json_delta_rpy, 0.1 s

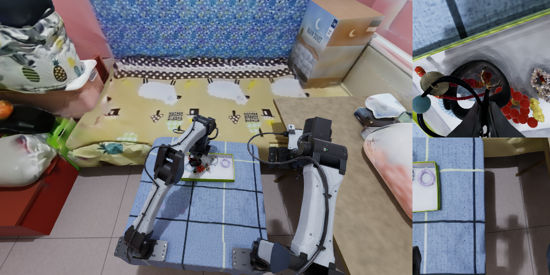R 273 -277 328, 49 -1 -87, 0 -100 1, 98. L 425 52 59, -9 12 -99, -27 -96 -9, 8. Camera -93 -17 869, 63 3 -78, 8 -100 2

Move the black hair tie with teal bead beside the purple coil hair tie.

{"left": {"position": {"x": 0.5, "y": 0.3, "z": 0.9}, "rotation": {"roll": -0.2, "pitch": -0.2, "yaw": 0.1}, "grip": 0.02}}
